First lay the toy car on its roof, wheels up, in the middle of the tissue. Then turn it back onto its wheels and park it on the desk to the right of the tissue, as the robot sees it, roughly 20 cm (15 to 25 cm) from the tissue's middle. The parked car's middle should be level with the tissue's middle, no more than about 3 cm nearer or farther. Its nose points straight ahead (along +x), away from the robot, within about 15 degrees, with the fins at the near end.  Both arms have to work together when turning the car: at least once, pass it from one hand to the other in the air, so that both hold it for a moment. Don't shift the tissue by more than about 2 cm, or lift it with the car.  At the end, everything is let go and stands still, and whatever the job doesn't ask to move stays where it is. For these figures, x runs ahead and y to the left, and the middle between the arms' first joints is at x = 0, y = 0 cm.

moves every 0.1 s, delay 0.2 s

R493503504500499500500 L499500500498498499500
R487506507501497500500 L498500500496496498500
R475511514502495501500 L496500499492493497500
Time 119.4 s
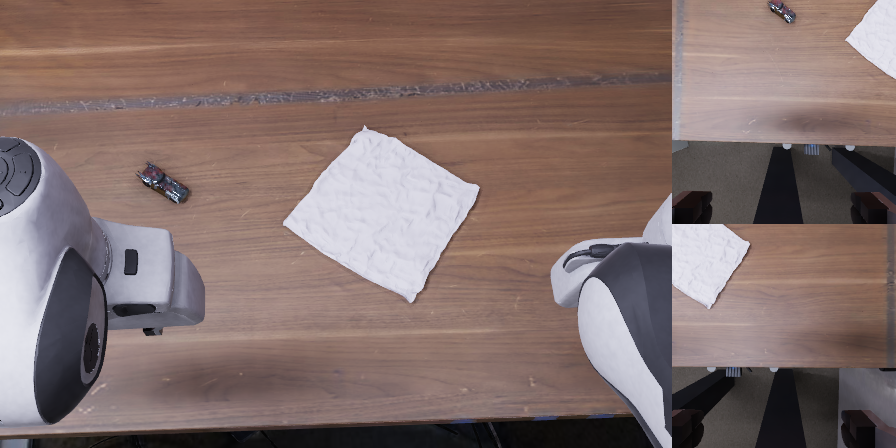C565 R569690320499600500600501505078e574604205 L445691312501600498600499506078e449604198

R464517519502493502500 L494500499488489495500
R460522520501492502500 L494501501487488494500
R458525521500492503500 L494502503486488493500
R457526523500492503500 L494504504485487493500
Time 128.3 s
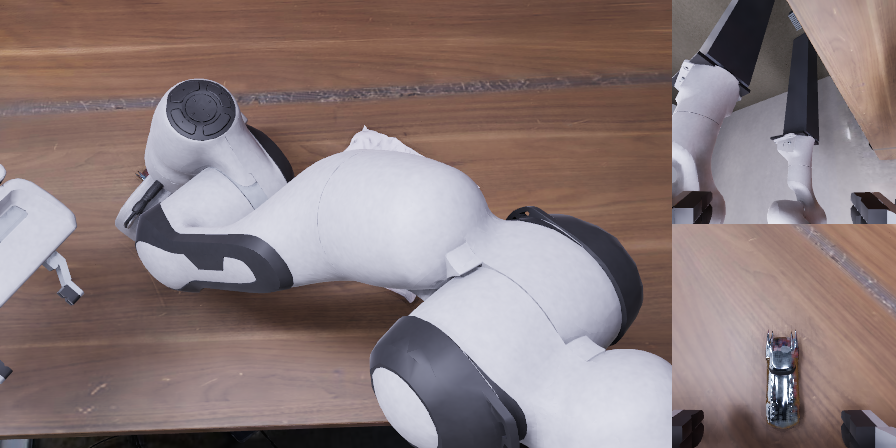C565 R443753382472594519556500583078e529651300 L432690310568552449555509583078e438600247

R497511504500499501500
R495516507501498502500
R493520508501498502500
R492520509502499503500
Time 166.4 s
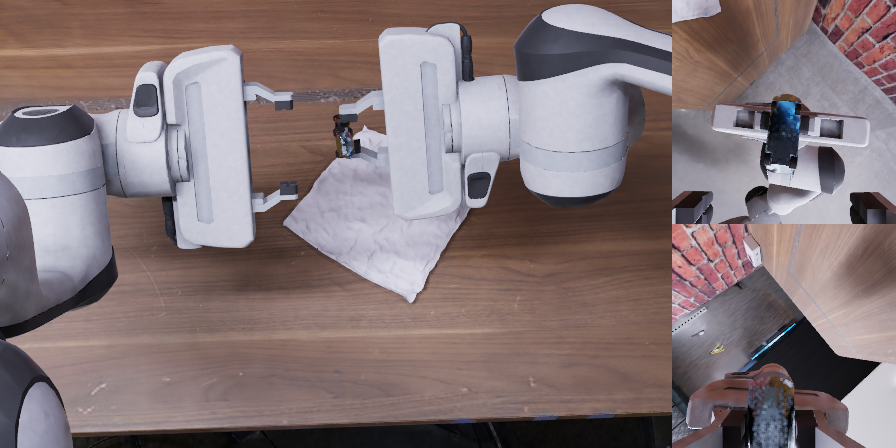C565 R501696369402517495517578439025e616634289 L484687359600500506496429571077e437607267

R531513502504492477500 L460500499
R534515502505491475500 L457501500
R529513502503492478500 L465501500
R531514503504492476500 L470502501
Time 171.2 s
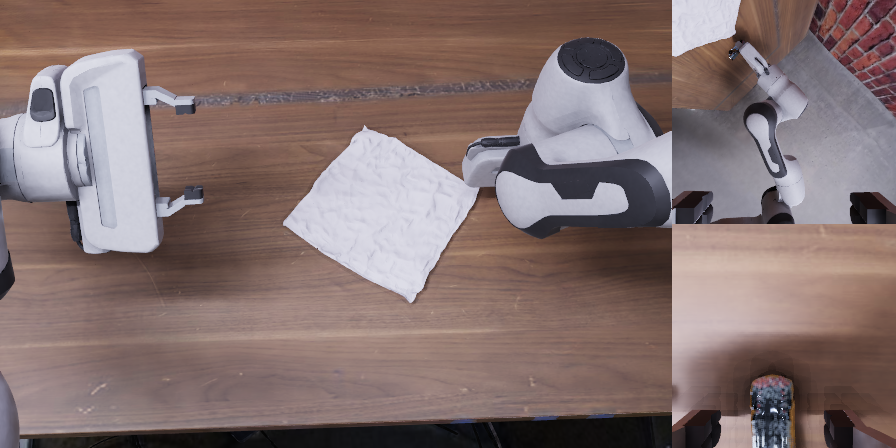C565 R563760384499600499600501506063e588632301 L464687358600500505496430571077e431608267

R501474501501501499510
R501468499
R501466496
R502469493
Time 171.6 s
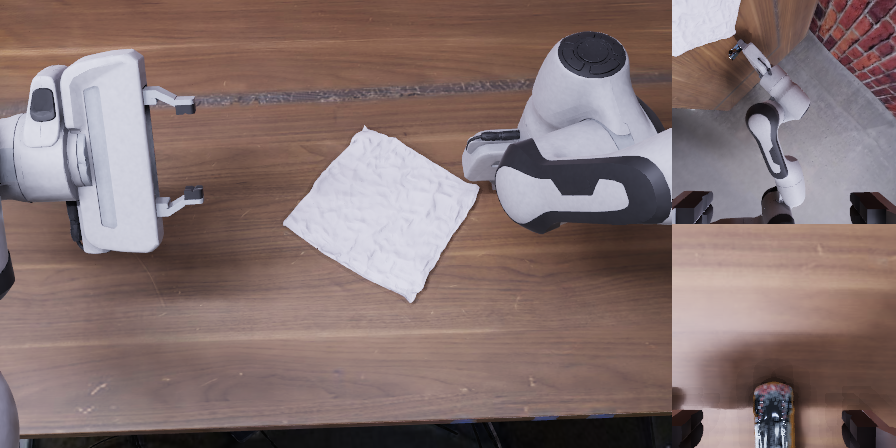C565 R563756387500600501600500507077e588630300 L464687358600500505496430571077e431608267

R503478491
R503483489
R503486487
R502486487
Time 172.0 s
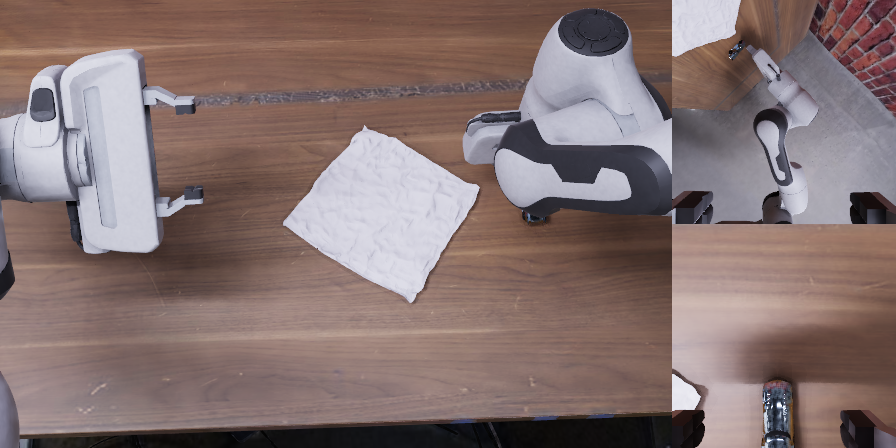C565 R563749388501600502600499506077e587627298 L464687358600500505496429571077e431608267

R502485487
R503484487
R503484486
R503486486
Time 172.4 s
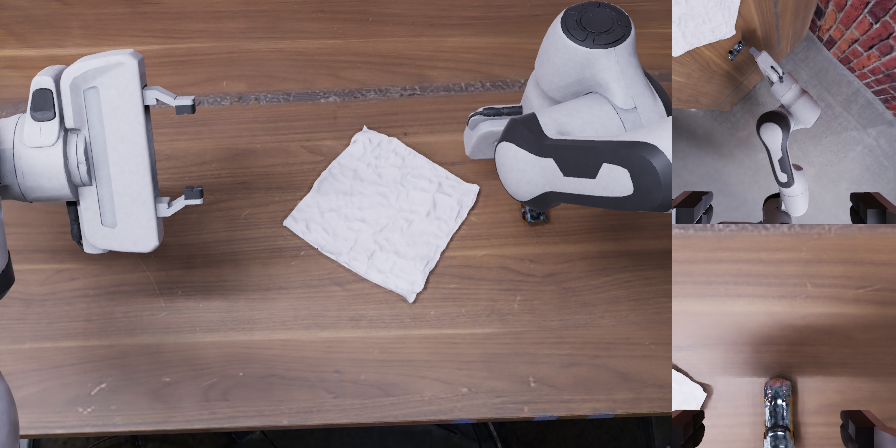C565 R563747388501600502600499505077e587626297 L464687358600500505496429571077e431608267

R503490485
R503493485
R502495485
R502495485
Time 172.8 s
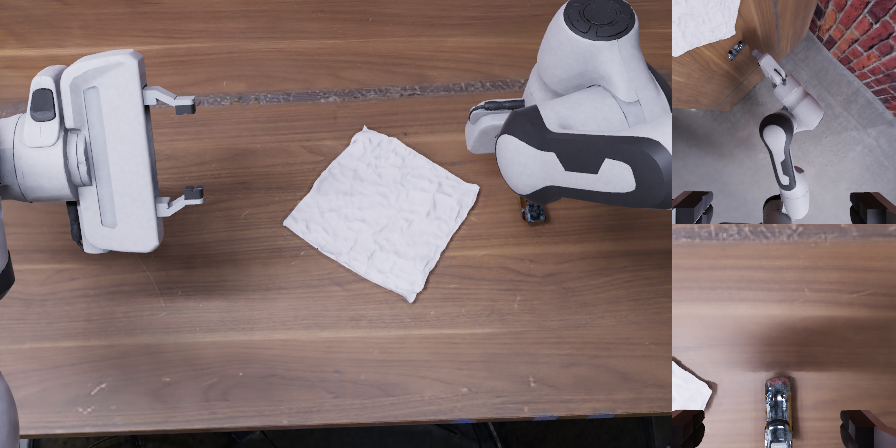C565 R563745389501600502600499505077e587625296 L464687358600500505496429571077e431608267

R502495486
R502495486
R503494486
R503494486
R503494486
R502494486
R502494486
R502495488
R502496489
R502496490
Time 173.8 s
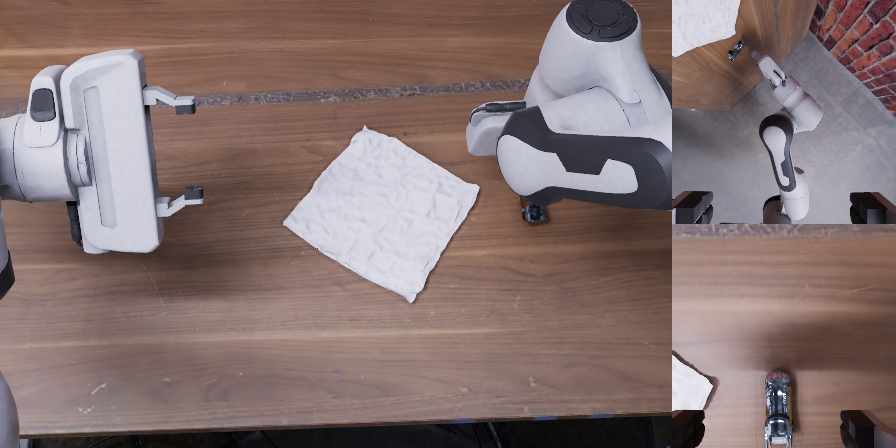C565 R563745387500600501600500505077e587624295 L464687358600500505496429571077e431608267

R502497491
R502496491
R502496491
R501496491
R501496491
R501497491
R502497492
R502497492
R502497492
R502497492
R502497492
R501497492
R501497494
R500497497
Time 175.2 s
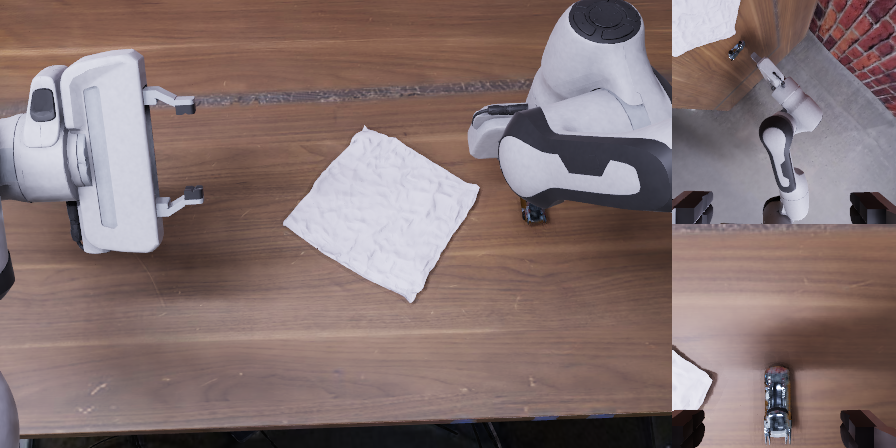C565 R563744386500600500600500505077e587623294 L464687358600500505496429571077e431608267

R500498498
R499499499
hold
hold
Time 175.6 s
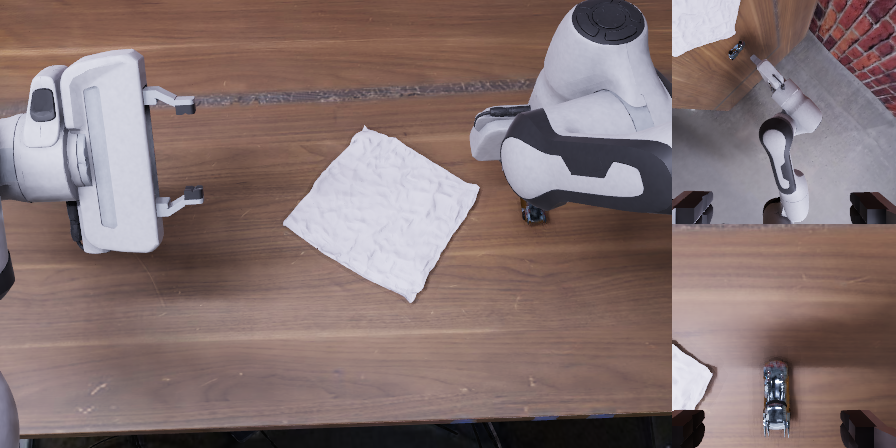C565 R564744385500600500600500505077e587623294 L464687358600500505496429571077e431608267

hold
hold
hold
hold
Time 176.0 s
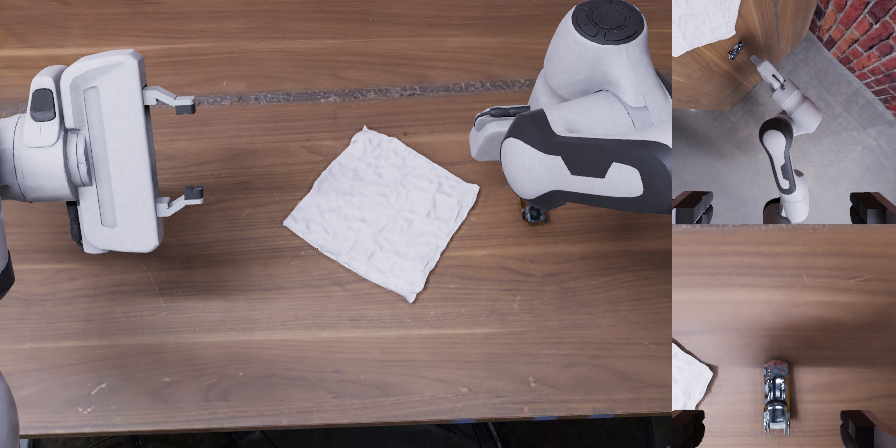C565 R563744385500600500600500505077e587623294 L464687358600500505496429571077e431608267

hold
hold
hold
hold
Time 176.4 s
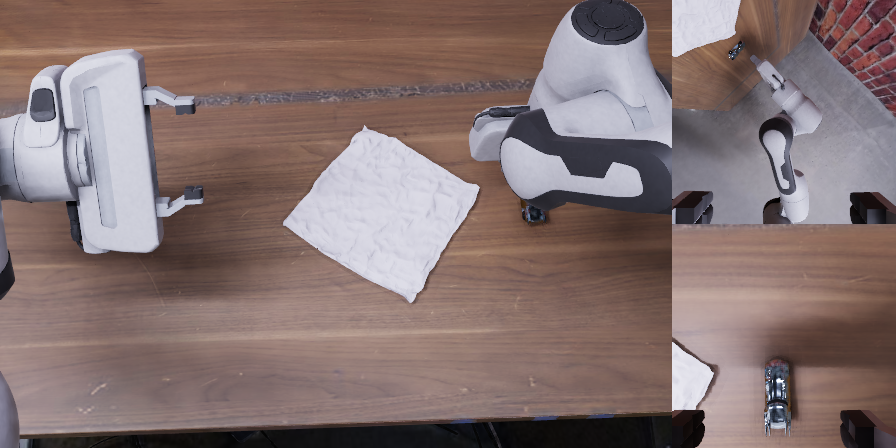C565 R563744385500600500600500505077e587623294 L464687358600500505496429571077e431608267

hold
hold
hold
hold
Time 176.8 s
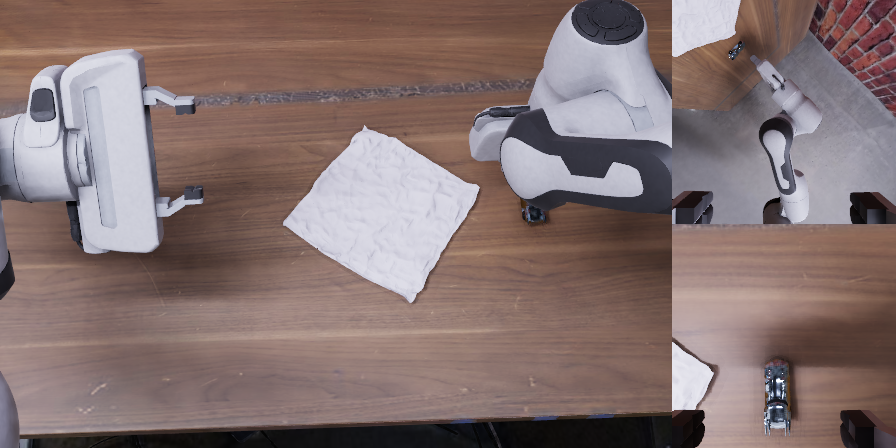C565 R563744385500600500600500505077e587623293 L464687358600500505496429571077e431608267

done
